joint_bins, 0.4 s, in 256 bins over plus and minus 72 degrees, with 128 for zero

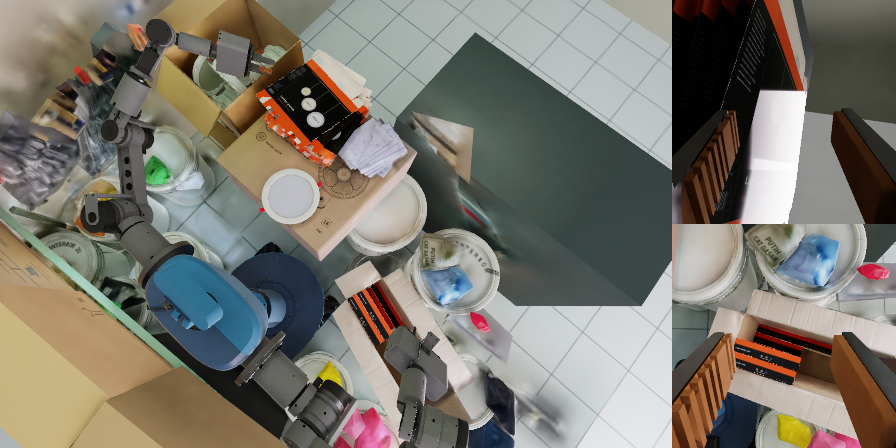R joints 61 29 -84 106 118 28, 310 -436 206, 48 4 -88, 1 -100 -4, 37. L joints -21 45 -40 -148 71 -32, 618 386 147, 56 -76 -33, 21 -25 95, 38. Camera 224 -233 1113, 17 14 -98, 67 -74 1

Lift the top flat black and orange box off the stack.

127 128 129 128 128 128 137 129 127 127 127 125 127 136
